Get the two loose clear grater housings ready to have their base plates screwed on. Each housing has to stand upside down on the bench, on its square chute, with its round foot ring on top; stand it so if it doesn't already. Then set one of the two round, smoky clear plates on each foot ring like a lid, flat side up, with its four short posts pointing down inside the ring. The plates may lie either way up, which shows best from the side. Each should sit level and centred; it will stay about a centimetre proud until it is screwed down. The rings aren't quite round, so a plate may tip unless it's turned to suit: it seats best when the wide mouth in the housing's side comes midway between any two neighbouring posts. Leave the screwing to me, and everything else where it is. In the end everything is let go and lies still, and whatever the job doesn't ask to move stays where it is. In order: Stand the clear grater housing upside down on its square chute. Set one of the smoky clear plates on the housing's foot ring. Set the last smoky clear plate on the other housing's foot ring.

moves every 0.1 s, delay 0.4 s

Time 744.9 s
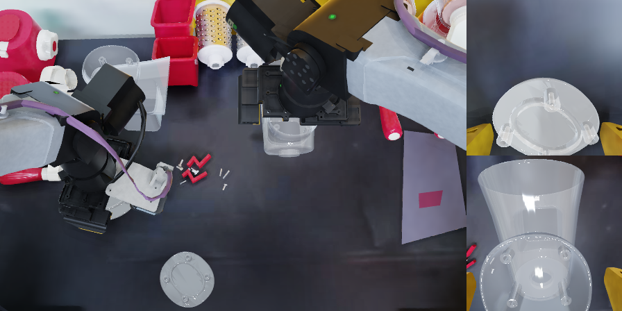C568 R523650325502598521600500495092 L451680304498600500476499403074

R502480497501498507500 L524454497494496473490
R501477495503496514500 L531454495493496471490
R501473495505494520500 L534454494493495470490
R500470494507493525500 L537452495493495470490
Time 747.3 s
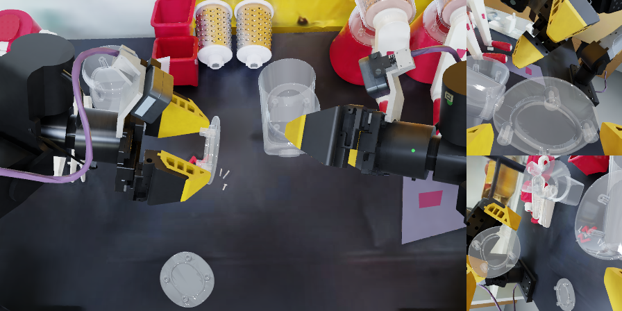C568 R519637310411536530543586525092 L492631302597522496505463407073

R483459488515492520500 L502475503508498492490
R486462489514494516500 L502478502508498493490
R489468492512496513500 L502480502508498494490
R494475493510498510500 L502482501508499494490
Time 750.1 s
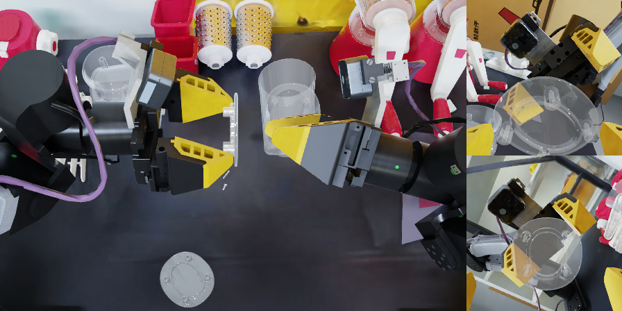C568 R507623306403490521501589545092 L498621303600504500501468405073

R491504501
R485504502499501500500
R483506503
R484506504499503501500
R490503505500503501500
R492501505501503501500
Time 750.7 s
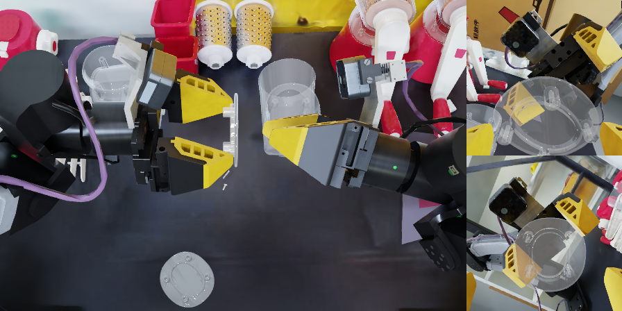C568 R506623306403490520500589545092 L498621303600504500501467406073

R492499504501503501500
R490500503
R489502503
R490502504
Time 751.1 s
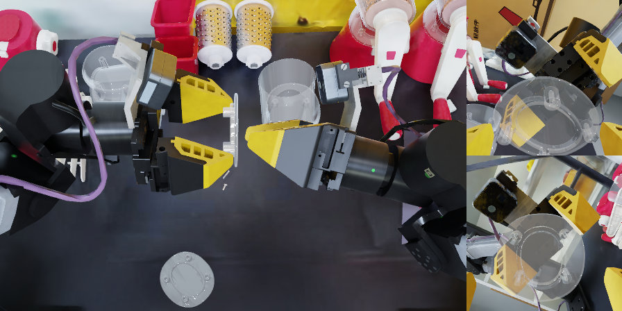C568 R501625305403491521501591542092 L498621303600504500501467406073

R491502503
R494501502
R496502502
R497502502
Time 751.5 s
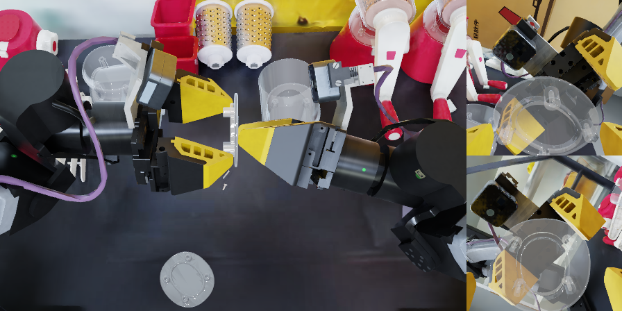C568 R499624306403491522501591542092 L498621303600504500501467406073

R497502502
R497502501
R497502501
R498502501
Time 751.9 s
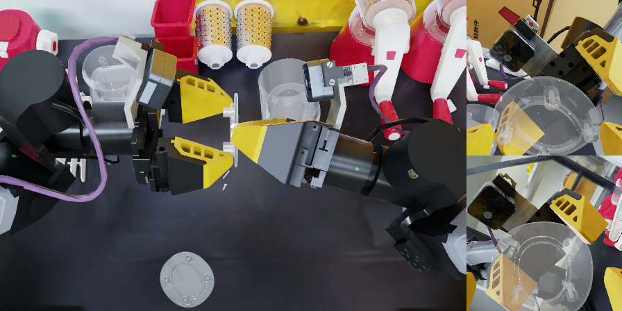C568 R497624306403490522501591542092 L498621303600504500501467405073

hold
hold
hold
hold
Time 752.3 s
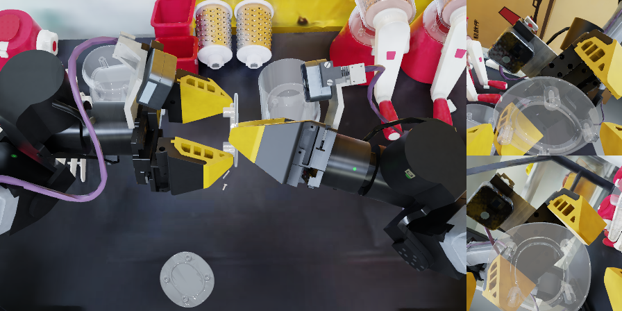C568 R497625306403491523501591542092 L498621303600504500501467405073

hold
hold
hold
R500501500500500501465
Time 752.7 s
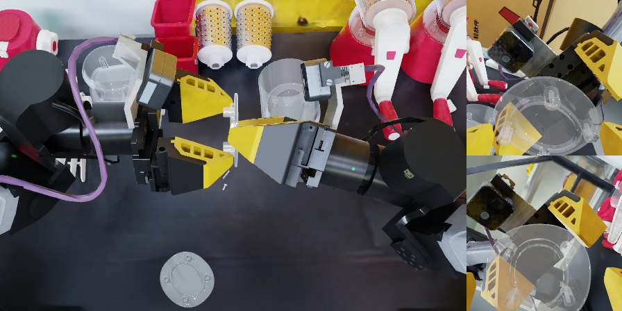C568 R497624307403490523501590543092 L498621303600504500501467405073

R500501500500500501465
R500500499499500500481
R501500499499500500489
R501500499499500500489
R501500499499500500489
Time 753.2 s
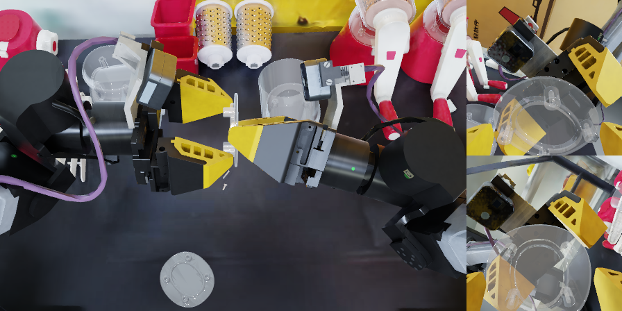C568 R497625307403490523501590544074 L498621303600504500501468405073

L500500500500500500520
L500500500500500500520
L500500500500500500515
hold
hold
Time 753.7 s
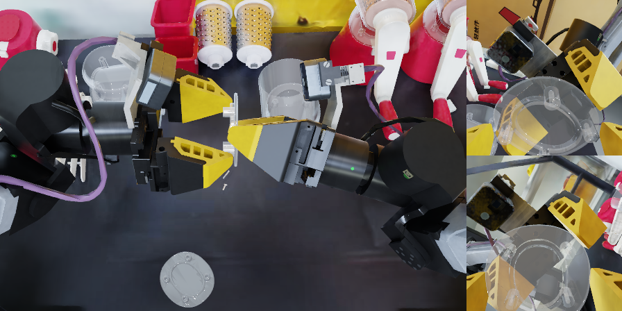C568 R497625307403490523501590544070 L498621303600504500501468405075

hold
R502501499 L499500500
R503503499 L498500500
R506504500 L495500500
R508505500 L493500500
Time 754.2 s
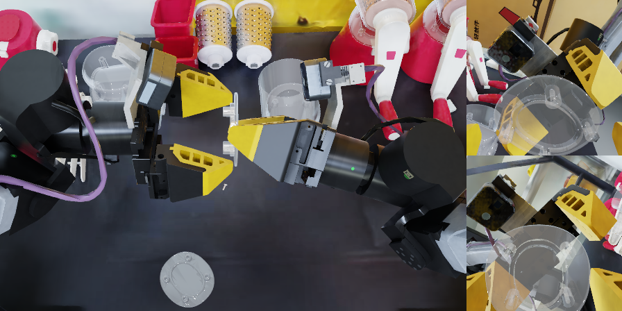C568 R497624307403489523500590544070 L498621303600504500501468405092

R511506500 L491501499
R513506500 L489503500
R514506500498500495490 L488506499
R513507498497499492490 L487509498497502502500
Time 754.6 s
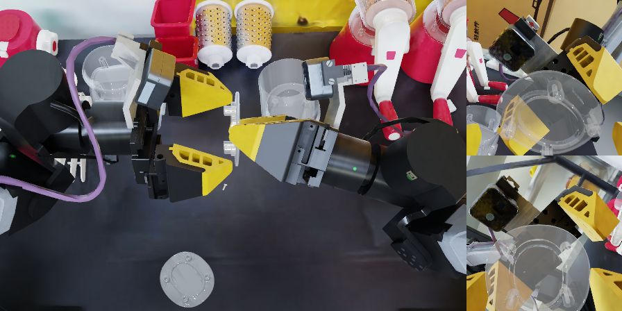C568 R497623306403488523500590544070 L498620303600503500501469405092

R512508497496500486490 L487510497496502502500
R511513498494501481490 L487512496496502502500
R510518501492503475490 L487513495492501502500
R509519505491504472490 L487515495489501502500
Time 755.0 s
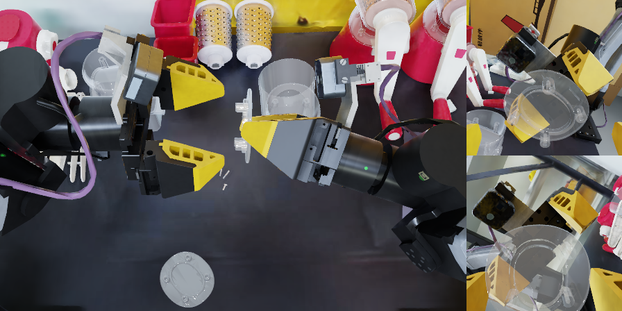C568 R501622307404489525501590543070 L495618304600502502502471404092

R509525509490505470490 L487515495482499501500
R510531512489506468490 L487514496477498500500
R512534513488507467490 L487513496473497499500
R513532513489508468490 L487510498472496497500
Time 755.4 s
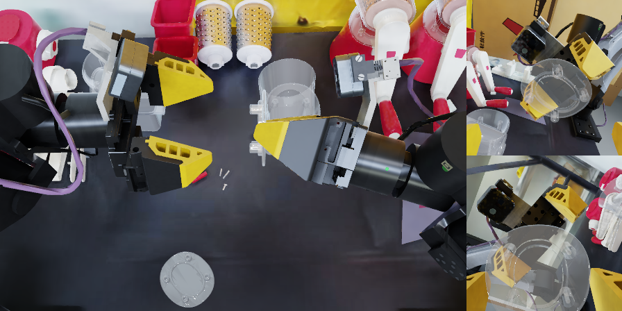C568 R505620305404502528513590541070 L492617304600501502502471404092

R513531513490507468490 L486509499471495496500
R513532513490507468490 L486509499471494496500
R513531511490506468490 L486509500471494496500
R513528509490506469490 L487509501471493496500
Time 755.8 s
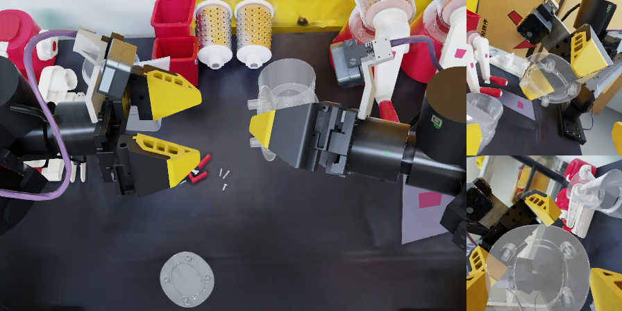C568 R507622307409528531538587533070 L489619303600501504504454412092

R513526508491506469490 L487510503470492496500
R514526508491506469490 L487512503470491496500
R514525506491505469490 L486512504470491496500
R515523506491506469490 L486514504469491497500
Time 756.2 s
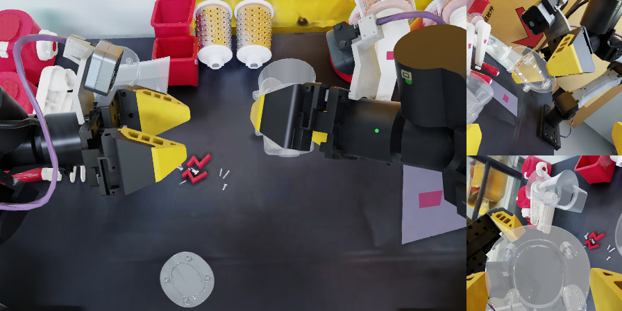C568 R511626311423554535562575521070 L486619302600499508505432427092

R516522504491506469490 L486516505468491497500
R517521502490506469490 L486519505466491498500
R518521501490506469490 L487521505466492498500
R519521500489507469490 L488523505467492498500
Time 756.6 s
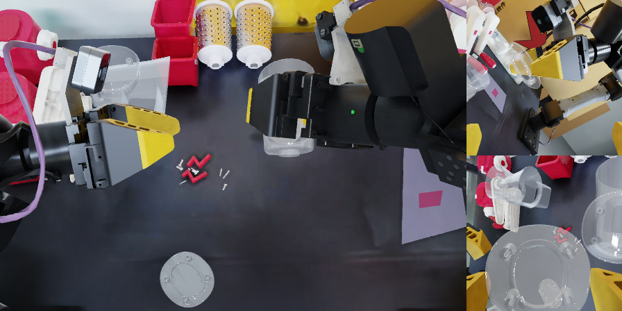C568 R514629314442574535581558512070 L483619302599497514506416446092

R520521499489507469490 L490523504471493499500
R521520498489508470490 L491523504474494500500
R521519498490507473490 L493521504481495500500
R521518497491507476490 L494520504486496501500
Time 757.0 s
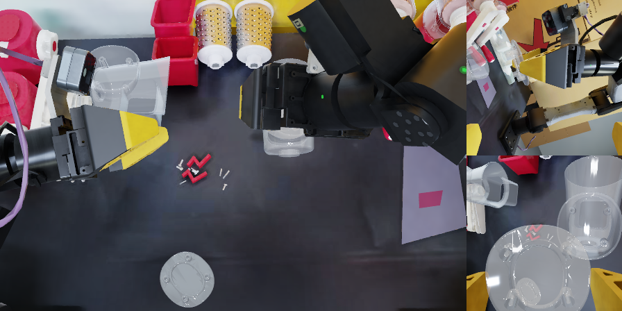C568 R516631316465588532593536505070 L480618302598497521504405468092

R519516496493505481490 L496519504490497501500
R516513496494504485490 L496518503492497502500
R513511496495503489490 L496517503493497502500
R510509497496502491490 L496517503493497502500
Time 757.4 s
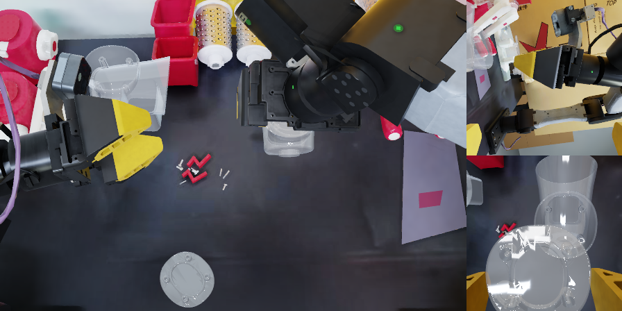C568 R518633317487595528599514498070 L478619302597499524503401485092

R508509498496501493490 L497513502495498501500
R507509498496501493490 L498508501497499500500
R506509498496501493490 L499504501
R506508498496501494490
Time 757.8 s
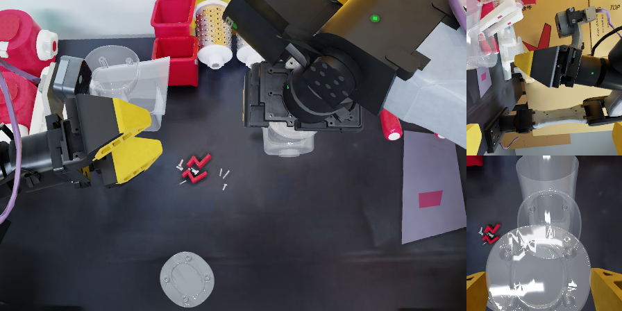C568 R521633316496596527600506495070 L478621303597501526504401489092

R504506498497500496490
R503502498 L501497500
L500497500
L500497500
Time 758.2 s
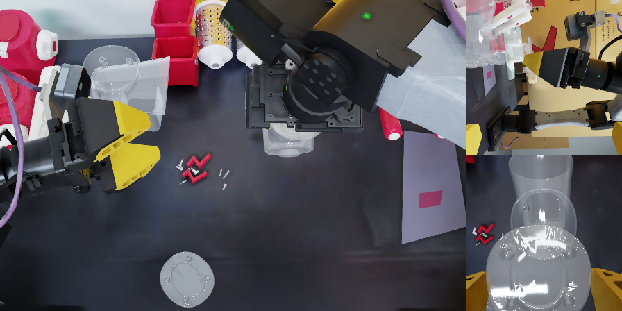C568 R522635316500597525600502494070 L477624303596503527505400494092

L500498500
hold
hold
hold
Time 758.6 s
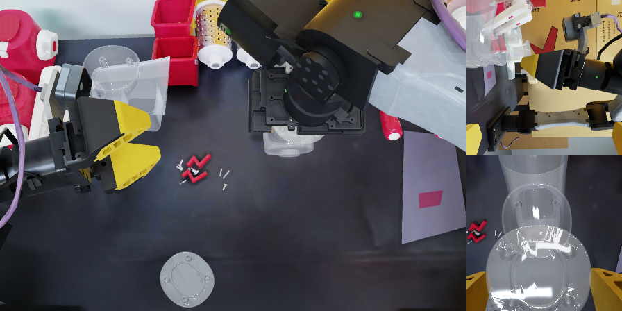C568 R523635316503597523600499494070 L477624303596503527505400494092

hold
hold
R499503506
R499506510
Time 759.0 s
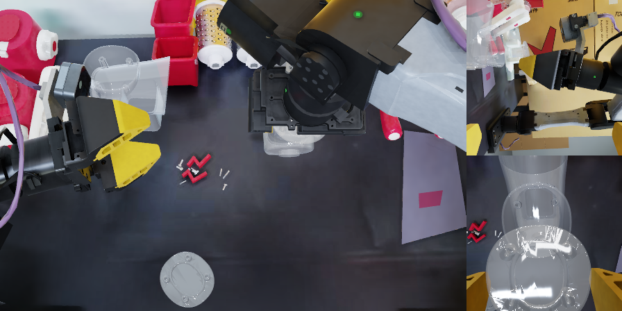C568 R523635316503597523600499494070 L477623303596502527504400493092

R499509516
R499511519
R499509520501499502490
R496506518502498503490
R494505515502498504490
R494506513502498503490
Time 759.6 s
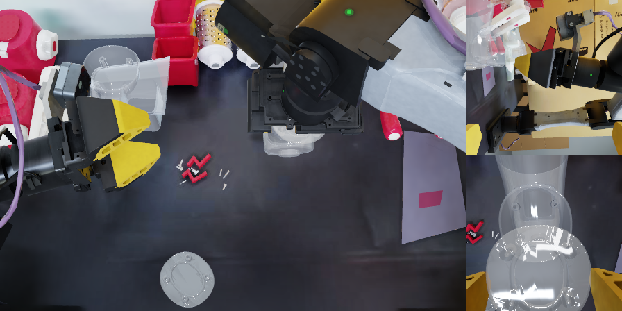C568 R523637317505598521600496494070 L477624303596502527504400493092

R494508512502499503490
R495509511501499503490
R496510509501499503490
R498511507
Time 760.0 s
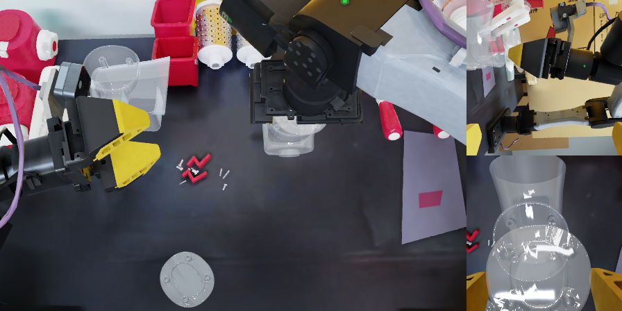C568 R523640320505598521600496495070 L477624303596502527504400493092

R498511505
R499511503
R499509503
R500509503
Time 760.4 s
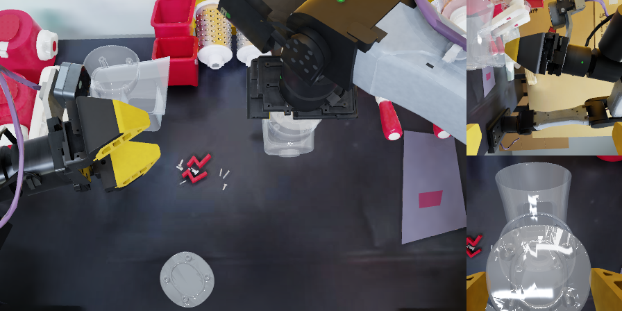C568 R522640323504597523600497495070 L477624303596502527504400493092

R500509502
R500509502
R500507501
R498504501
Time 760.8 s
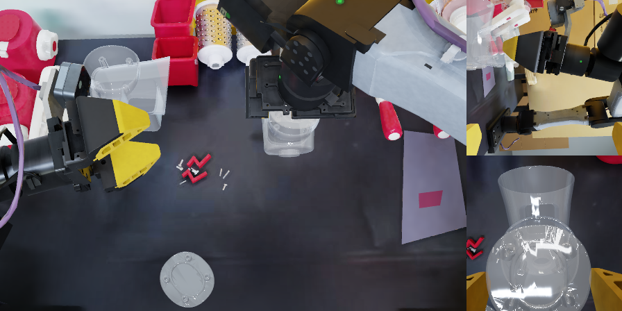C568 R522641323503597524600498496070 L477624303596502527504400493092

R498502500
R498501499
hold
hold
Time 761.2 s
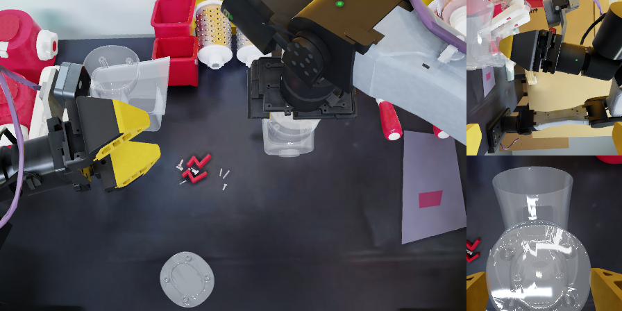C568 R523643324503597523600498495070 L477624303596502527504400493092

hold
hold
R501503500
R501505501
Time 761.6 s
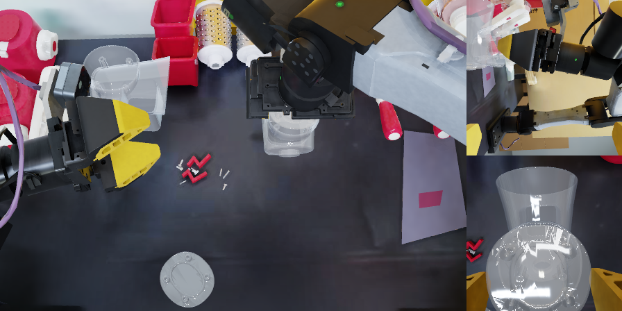C568 R522643324502597523600499496070 L477624303596502527504400493092

R501507501
R500507502
R499507501
R499507501
R499505501
R500504501
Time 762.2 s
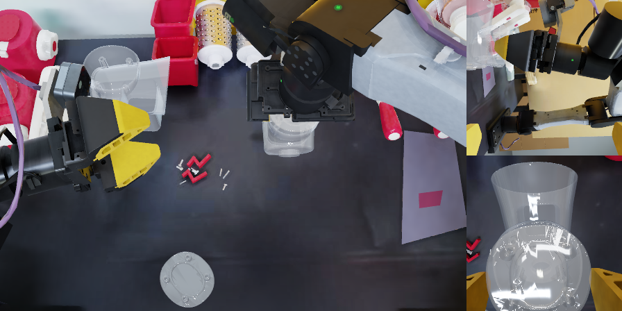C568 R522645324503597522600498496070 L477624303596502527504400493092

R500504501
R500504501
R500504501
R499504501
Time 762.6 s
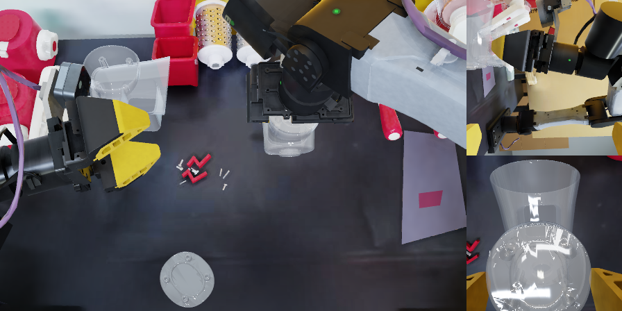C568 R522646324502597522600499496070 L477624303596502527504400493092

R500504501
R500504501
R500504501
R500504501
R500504501
R500504500
R500504500
R500504501500500500524
R500504501500500500524
R500503500500500500517
R499499501
R499497501
R499497500
R499490499
